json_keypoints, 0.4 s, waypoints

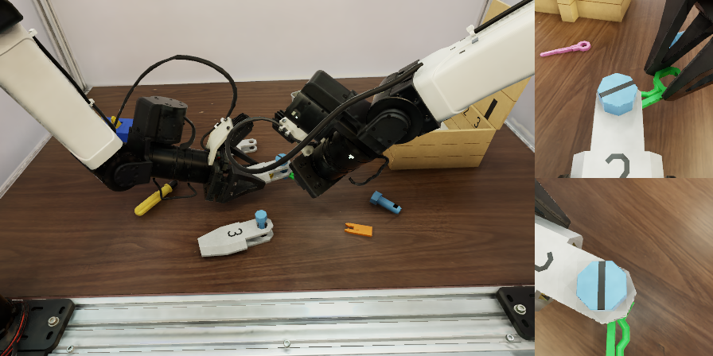R 230 -48 62, 53 30 -79, 62 -77 13, 21. L 249 43 54, 20 -90 -39, -98 -22 0, 49. Camera -215 10 454, 75 1 -66, -1 -100 -3
{"right": {"points": [166.3, -84.5, 156.5, 217.3, -32.6, 58.9, 243.1, -64.4, 64.2]}, "left": {"points": [225.1, 150.5, 101.2, 215.7, 35.3, 54.0, 283.1, 50.4, 54.2]}}

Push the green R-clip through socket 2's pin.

{"right": {"points": [166.2, -84.8, 156.1, 223.9, -41.1, 59.9, 236.3, -56.5, 62.4]}, "left": {"points": [224.9, 149.0, 103.3, 236.1, 38.5, 56.1, 260.9, 43.9, 56.1]}}
